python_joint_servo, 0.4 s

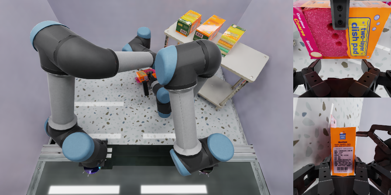R joints -162 -49 137 -238 -89 -91, 486 -2 66, 82 28 -50, 48 16 86, 38. L joints -218 -60 97 -126 -90 -237, 576 29 60, 0 1 -100, -32 95 1, 82. Camera -104 15 852, 48 0 -88, 0 -100 0
right.servo_j([-2.828, -0.856, 2.390, -4.147, -1.556, -1.581])
right.gripper.move(0.038)
left.servo_j([-3.802, -1.045, 1.686, -2.201, -1.566, -4.133])
left.gripper.move(0.082)

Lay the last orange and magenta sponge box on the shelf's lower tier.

right.servo_j([-2.828, -0.876, 2.392, -4.130, -1.556, -1.581])
left.servo_j([-3.797, -1.067, 1.660, -2.164, -1.566, -4.127])
